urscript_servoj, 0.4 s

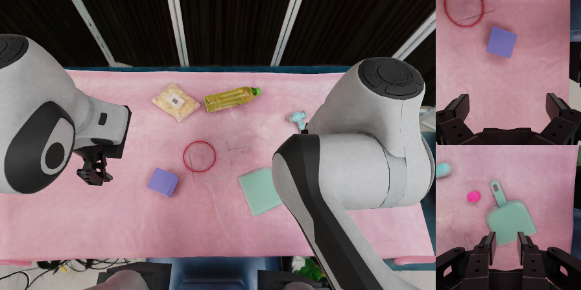R joints 3 -35 6 -154 3 119 51, 347 -196 281, 0 -2 -100, -100 -2 0, 25. L joints -1 -40 -1 -154 -1 112 44, 324 240 302, -4 -1 -100, -100 0 4, 85. Camera 159 -7 846, 36 2 -93, 6 -100 0
servoj([0.0491, -0.6056, 0.1102, -2.6818, 0.0448, 2.0746, 0.8893]) # right
rq_move(180) # right
servoj([-0.0138, -0.6942, -0.0124, -2.6814, -0.0180, 1.9498, 0.7713]) # left
rq_move(0) # left

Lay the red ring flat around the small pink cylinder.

servoj([0.0855, -0.3995, 0.1935, -2.5938, 0.0865, 2.1763, 1.0015]) # right
rq_move(181) # right
